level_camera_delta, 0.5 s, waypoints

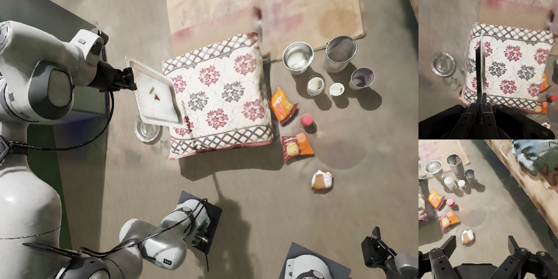R 216 627 -221, 16 89 43, 95 -2 -30, 88. L -489 574 173, -1 100 -1, 96 1 30, 3. Camera 961, -36 93 0, 93 36 0

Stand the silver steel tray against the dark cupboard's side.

L428493531501443499497
